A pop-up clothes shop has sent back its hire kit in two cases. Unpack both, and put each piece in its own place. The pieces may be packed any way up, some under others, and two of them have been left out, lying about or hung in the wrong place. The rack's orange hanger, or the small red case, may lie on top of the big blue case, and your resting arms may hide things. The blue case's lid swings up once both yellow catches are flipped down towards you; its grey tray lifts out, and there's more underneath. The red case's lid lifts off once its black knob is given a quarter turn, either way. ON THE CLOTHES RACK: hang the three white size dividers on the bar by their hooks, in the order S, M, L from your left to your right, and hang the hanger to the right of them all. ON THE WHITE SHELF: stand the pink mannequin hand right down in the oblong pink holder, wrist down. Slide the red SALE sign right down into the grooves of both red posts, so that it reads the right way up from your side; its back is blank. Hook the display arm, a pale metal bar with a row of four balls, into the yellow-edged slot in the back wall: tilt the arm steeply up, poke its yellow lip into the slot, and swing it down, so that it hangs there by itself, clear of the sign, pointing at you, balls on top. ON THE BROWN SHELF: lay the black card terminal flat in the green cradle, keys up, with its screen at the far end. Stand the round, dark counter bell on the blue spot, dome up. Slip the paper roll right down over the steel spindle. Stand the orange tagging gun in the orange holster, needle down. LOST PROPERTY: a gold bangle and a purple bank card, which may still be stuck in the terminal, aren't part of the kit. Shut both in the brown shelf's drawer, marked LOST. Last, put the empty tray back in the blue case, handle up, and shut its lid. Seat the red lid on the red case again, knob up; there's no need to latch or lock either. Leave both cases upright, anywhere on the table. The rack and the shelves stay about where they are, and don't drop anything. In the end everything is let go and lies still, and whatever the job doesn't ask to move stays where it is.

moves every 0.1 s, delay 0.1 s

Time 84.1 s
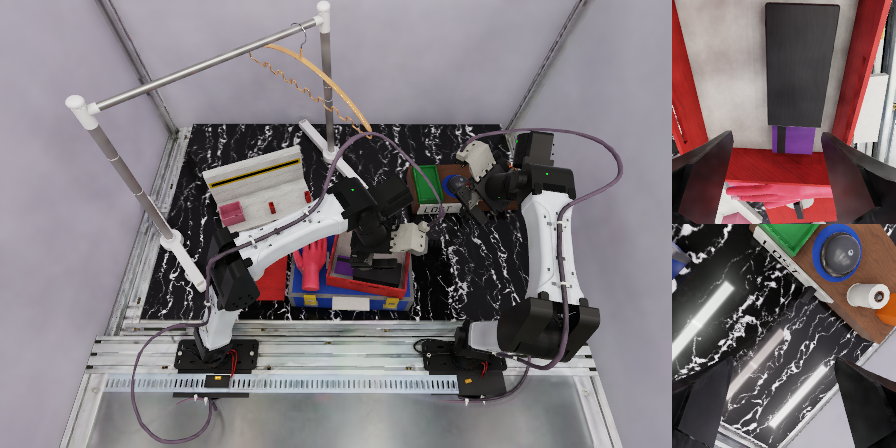C560 R586683375478581554571475566084 L522700345532595497482503402072

R497507506501500506500 L505509487495502499500
R497506506501500506500 L504512487494502500500
R497505507501499506500 L502512486494502500500
R497506508501499505500 L501512485494502501500
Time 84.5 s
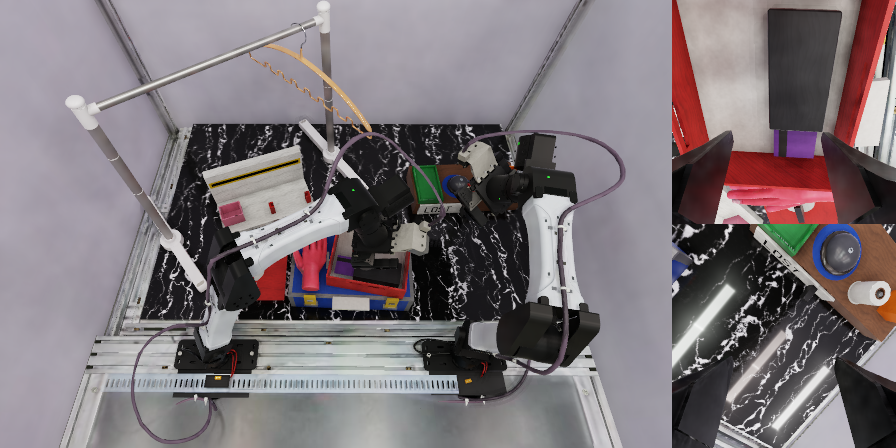C560 R587683374478581555572475565084 L523700346534594498482504402072

R497507509501499505500 L501511485494502501500
R496508509500498505500 L501509486494501501500
R496507510500498505500 L501508486494501501500
R496507510501498505500 L501508486494501501500
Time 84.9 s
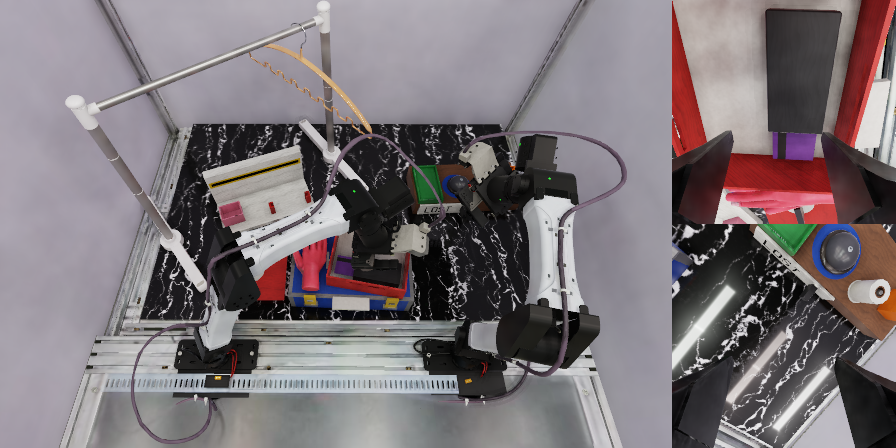C560 R587683374478581555572475565084 L523701345533594497482503402072

R497507509500498504500 L501508487495501501500
R498508508499499503500 L500506491496501501500
R499506506 L500503496
R499503503
